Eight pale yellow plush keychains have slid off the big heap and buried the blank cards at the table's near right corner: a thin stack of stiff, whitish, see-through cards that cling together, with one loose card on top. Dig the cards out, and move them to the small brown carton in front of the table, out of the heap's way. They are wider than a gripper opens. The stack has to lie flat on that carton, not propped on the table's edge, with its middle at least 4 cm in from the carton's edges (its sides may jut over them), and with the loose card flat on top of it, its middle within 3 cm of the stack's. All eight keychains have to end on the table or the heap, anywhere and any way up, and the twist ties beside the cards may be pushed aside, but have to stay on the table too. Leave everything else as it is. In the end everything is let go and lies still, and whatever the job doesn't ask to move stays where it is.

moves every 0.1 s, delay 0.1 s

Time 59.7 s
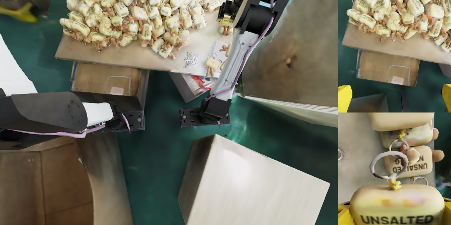C581 R583665394504599514598499480073 L436579333495589545600501509094

R517527527499494499500
R511531512497495499500
R505532498495497500500
R501526490494498501500
R502520494497499500506
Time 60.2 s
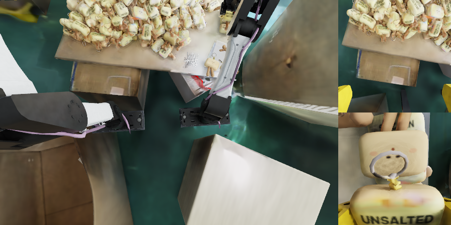C581 R588670404505598517599498484074 L436579333495589545600501509094

R503518496
R503518496
R503515498498499500520
R503515498499499500520
R503515498499499500513
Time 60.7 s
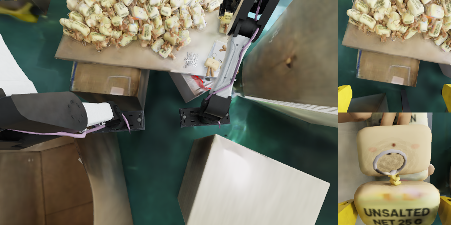C581 R587671403505599515599498485087 L436579333495589545600501509094

R503513498
R502511498
R501508498
R499490497
R498473496
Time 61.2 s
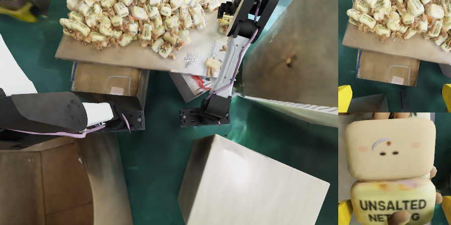C581 R588675402504599514599498485093 L436579333495589545600501509094

R499463488499501500500
R501450484
R505448478501503500500
R509452475502504499500
R511462473502505499500
